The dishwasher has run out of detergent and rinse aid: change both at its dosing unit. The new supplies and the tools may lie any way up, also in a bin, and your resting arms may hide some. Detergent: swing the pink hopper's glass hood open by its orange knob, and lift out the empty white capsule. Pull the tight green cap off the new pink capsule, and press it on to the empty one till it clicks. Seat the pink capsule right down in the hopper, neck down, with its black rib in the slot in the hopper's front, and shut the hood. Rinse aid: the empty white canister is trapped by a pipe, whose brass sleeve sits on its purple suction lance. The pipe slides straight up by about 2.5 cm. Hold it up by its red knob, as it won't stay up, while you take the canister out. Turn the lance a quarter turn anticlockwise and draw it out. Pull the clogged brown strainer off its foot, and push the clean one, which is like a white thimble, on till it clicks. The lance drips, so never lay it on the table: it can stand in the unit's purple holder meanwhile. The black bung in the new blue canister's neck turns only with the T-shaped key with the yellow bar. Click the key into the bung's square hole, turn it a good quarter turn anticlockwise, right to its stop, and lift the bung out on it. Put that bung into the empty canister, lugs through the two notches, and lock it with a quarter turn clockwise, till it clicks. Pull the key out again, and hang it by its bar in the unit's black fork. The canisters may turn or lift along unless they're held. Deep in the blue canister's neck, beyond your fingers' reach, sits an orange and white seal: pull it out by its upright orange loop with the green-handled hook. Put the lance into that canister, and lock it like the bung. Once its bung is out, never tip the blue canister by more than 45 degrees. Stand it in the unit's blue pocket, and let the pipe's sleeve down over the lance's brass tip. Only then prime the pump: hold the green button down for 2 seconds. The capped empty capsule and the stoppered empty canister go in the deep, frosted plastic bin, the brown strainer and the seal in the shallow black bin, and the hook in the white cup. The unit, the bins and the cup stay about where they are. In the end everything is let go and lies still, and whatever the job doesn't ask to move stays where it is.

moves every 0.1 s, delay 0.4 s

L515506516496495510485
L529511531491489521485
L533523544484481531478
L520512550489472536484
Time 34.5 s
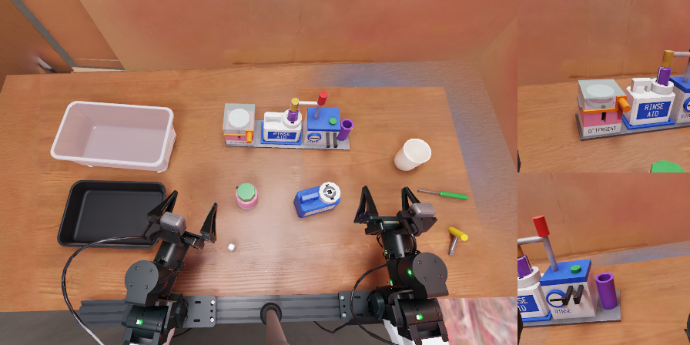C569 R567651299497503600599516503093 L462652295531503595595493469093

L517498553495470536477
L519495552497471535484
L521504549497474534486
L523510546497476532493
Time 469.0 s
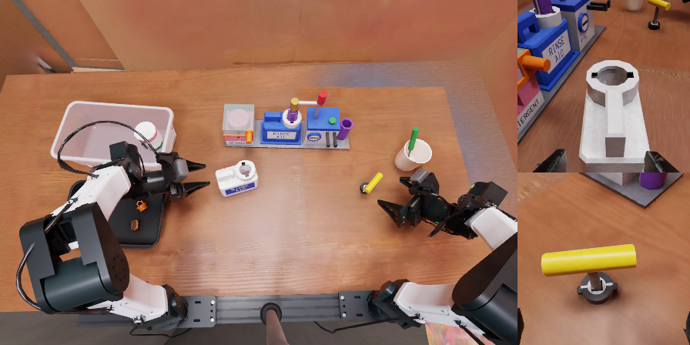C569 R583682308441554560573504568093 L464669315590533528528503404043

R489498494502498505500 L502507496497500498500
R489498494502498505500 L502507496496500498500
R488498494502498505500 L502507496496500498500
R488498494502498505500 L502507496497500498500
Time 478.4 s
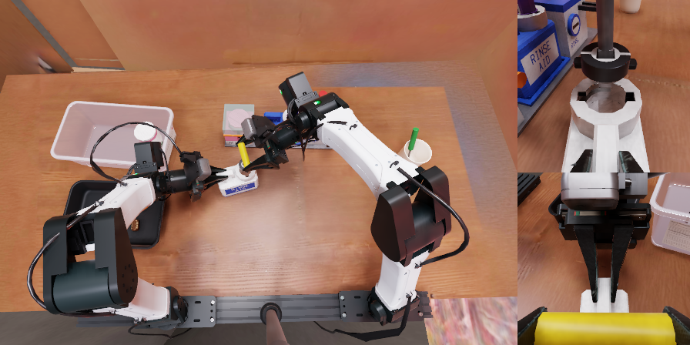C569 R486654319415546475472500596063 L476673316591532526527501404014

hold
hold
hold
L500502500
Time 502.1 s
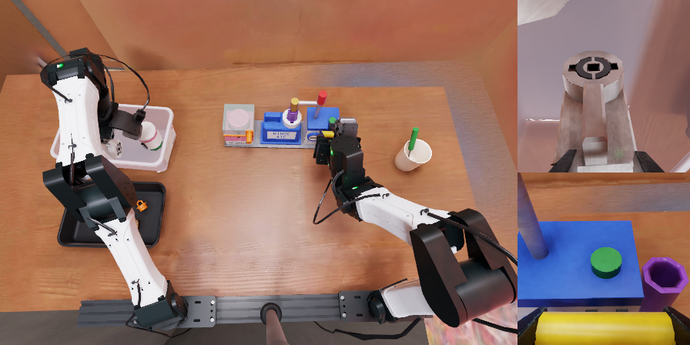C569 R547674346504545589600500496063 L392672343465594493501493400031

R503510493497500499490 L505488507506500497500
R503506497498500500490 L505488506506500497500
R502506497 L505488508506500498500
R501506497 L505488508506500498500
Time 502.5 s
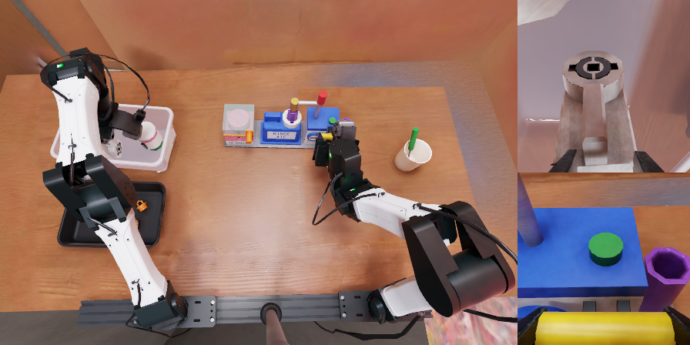C569 R547677346504545589600500495063 L392672343465593493501493400031

R501506497 L505488508507500498500
R501506497 L505488508507500498500
R501506497 L505488507506500497500
R501506497 L505488506506500497500
R501506497 L505488508506500498500
R501506497 L505488508506500498500
R501506497 L505488508507500498500
R502505497 L505488508507500498500
R502505497 L505488507506500497500
R502505497 L505488506506500497500
R502505497 L505488508506500498500
R502505497 L505488508506500498500
R502505497 L505488508507500498500
R502505497 L505488508507500498500
R502505497 L505488507506500497500
R502505497 L505488506506500497500
R502505497 L505488508507500498500
R501505497 L505488508506500498500
R501505497 L505488506506500497500
R501505497 L505488508507500498500
R501505497 L505488508506500498500
R501505497 L505488506506500497500
R501505497 L505488508507500498500
R501505497498500499531 L507484499513488493500
R501504497498500499531 L509479490520476487500
R500502499499500500524 L511471484527466483500
R498490506503500501500 L510464481531461481500
R497486507504500501500 L510463481532458480500
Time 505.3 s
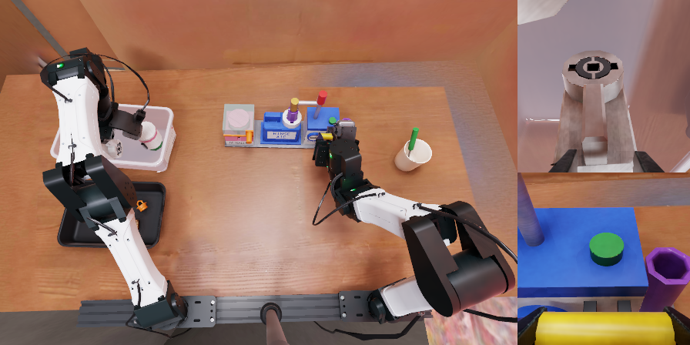C569 R547677346504545589600500496066 L392672343465593493502493400031

R497486507504500501500 L514466483532458479500
R496480494505501502500 L516469484532459478500
R495474480506501502500 L516469484532459477500
R495466473507501502500 L516468484532459477500
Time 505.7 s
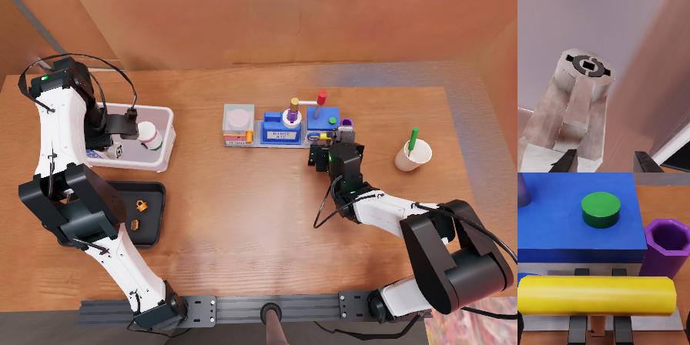C569 R548682344504550587600498496093 L393669335475597501531509405031

R493455476510502503500 L515466485532459477500
R495460489510503503500 L516467485531460476500
R497469499509503503500 L515467485531460476500
R498475509507502503500 L515468484531460476500
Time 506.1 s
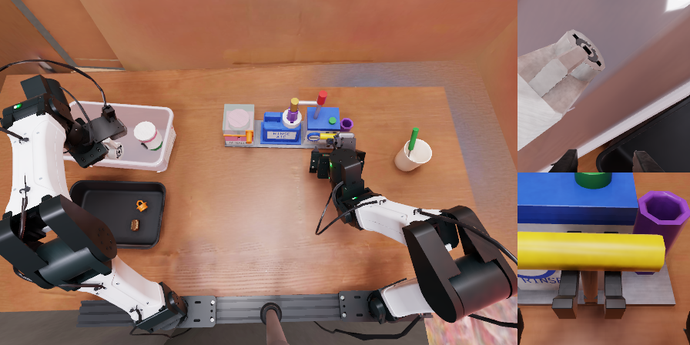C569 R549684338504553585600497497093 L394664327484597518568524431031

R497475512507501503500 L514467484532460476500
R495474512507501503500 L514467483532461477500
R495474512508500503500 L513468483531461477500
R494473513508500503500 L512474490523474481500
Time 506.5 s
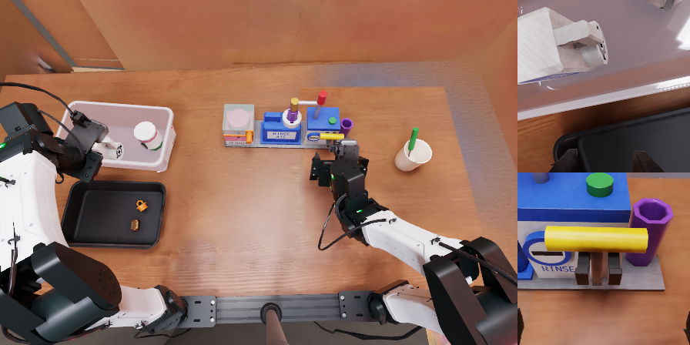C569 R548678332504551586600497497093 L395659319487592537593525472031

R494473513508500503500 L509480498516485486500
R494473513508501503500 L507485505511494490500
R494473513508501503500 L507486505509498493500
R494473513508501503500 L506485506509500495500
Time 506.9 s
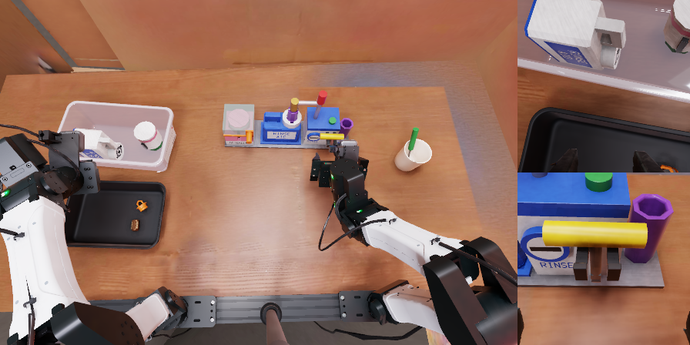C569 R548679332504551586600497497093 L397653312480582554598512517031

R494472513508501503500 L506485505508501496500
R494473513508501503500 L505485505508501497500
R495476511507501503500 L505485505508502497500
R496478509507501503500 L505485505508502497500
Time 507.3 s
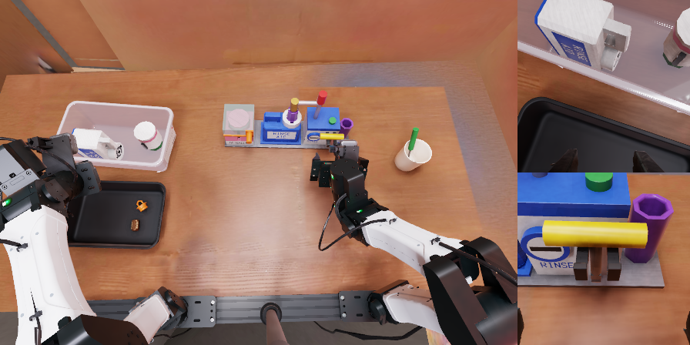C569 R548679332504551586600497497093 L397653311480581556596505527031

R496478509507501503500 L505485505508502497500
R496478509507501503500 L506485506508502497500
R496478509507501503500 L506486505508502497500
R496478509507501503500 L506485506508502497500
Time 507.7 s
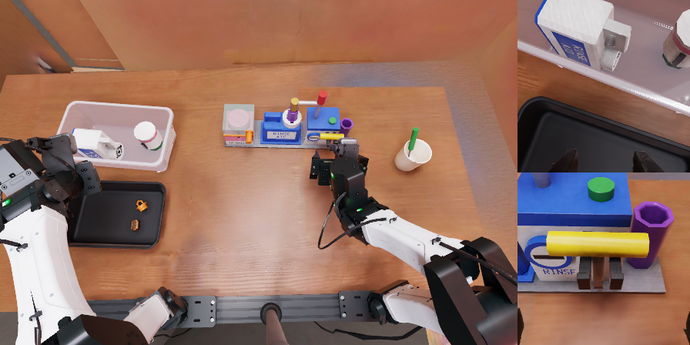C569 R548678333504550586600498497093 L397653311480581556596504528031

R496478509507501503500 L506486505508502497500
R496478509507501503500 L506485505508502498500
R496480508506501502500 L506485505508502498500
R498484506505500502500 L505485506508502498500
R499490503 L505485506508502498500
R499495501 L505485506508502498500
R499496501 L505485505508502498500
R499496501 L505485505508502497500
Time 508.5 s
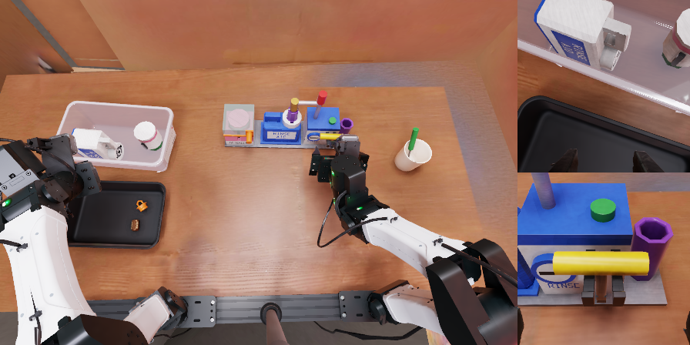C569 R547674334504547588600499496093 L397653311481581556596504528031

R499496500 L506487504507501497500
R499496500 L505487504506501498500
R499496500 L505487504506501498500
R499497500 L505487504506502499500
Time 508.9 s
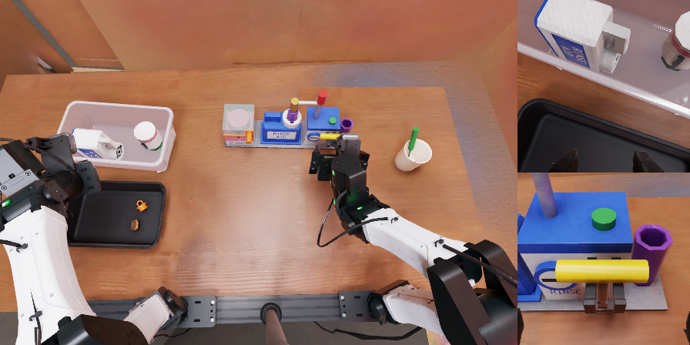C569 R547673335504546589600500496093 L397652311481580557596503528031

R499497500 L505487504506502499500
R499498500 L505487504506502499500
R499498500 L505487504506502499500
R499498500 L505487504506502499500
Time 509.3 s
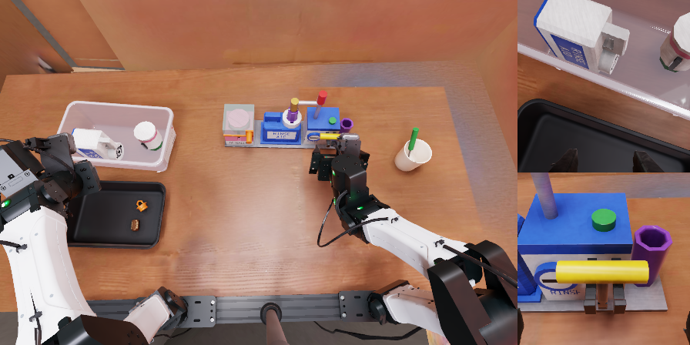C569 R547673335504546589600500496093 L397652311481580557596502528031

R499498500 L504489503505501499500
R499498500 L503494502503501499500
R499498500 L501497501
R499498500 L500498501
L500498501
L499498501
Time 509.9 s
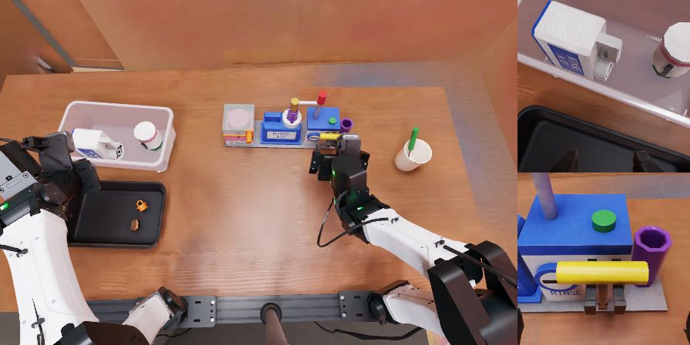C569 R547673335503546589600500496093 L398650312482578560596501527031

L499498501
L499498501
L499498501
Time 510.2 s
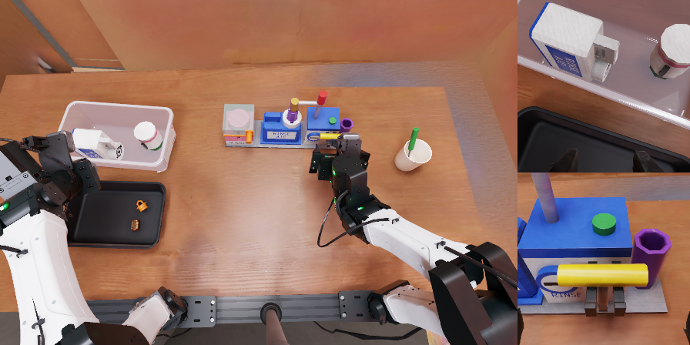C569 R547672335503545589600500496093 L399649312483577561596500526031

done
